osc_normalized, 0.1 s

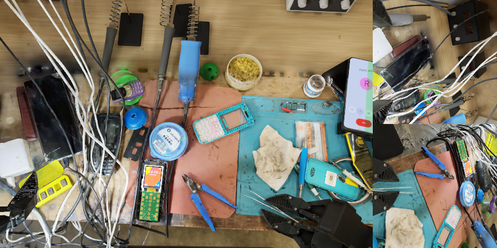R 217 -101 18, 31 63 -71, 90 -44 0, 16. L 262 341 119, 78 -18 -60, -25 -97 -3, 108. Camera 156 51 752, 27 1 -96, 5 -100 0

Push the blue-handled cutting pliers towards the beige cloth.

[0.001, 0.002, 0.010, 0.000, 0.000, 0.000, 0.66, 0.000, 0.000, 0.000, 0.000, 0.000, 0.000, -1.00]
